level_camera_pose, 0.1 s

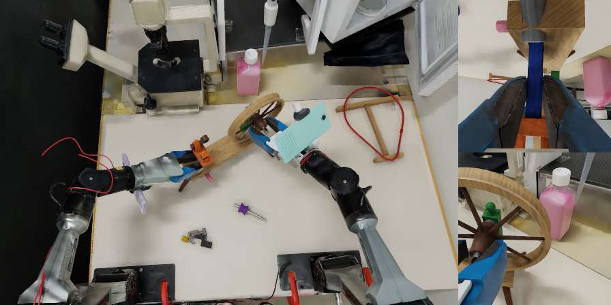R 80 793 345, -53 43 73, 81 1 58, 36. L -93 827 258, 69 64 35, -49 5 87, 16. Camera 984, -1 95 32, 100 1 0
R520698336447543573581501558036 L477707314569564535451505587016

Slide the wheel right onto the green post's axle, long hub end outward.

R520698336447543573581501558037 L477707314569564535451505587000
